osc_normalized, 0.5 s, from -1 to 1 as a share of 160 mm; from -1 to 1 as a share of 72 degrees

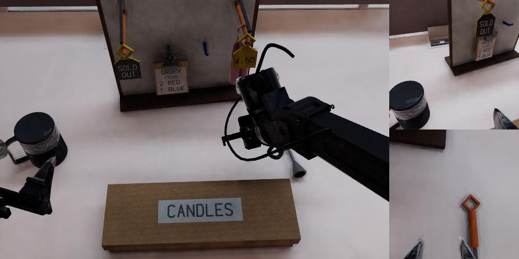R 459 -123 86, 60 -5 -80, 17 -96 20, 32. L 309 264 217, 93 -24 -27, -25 -97 0, 86. Camera 4 -1 721, 58 2 -82, 2 -100 -1

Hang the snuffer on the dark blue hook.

[-0.036, -0.233, -0.063, 0.070, 0.359, -0.077, 0.28, 0.000, 0.000, 0.000, 0.000, 0.000, 0.000, -0.93]
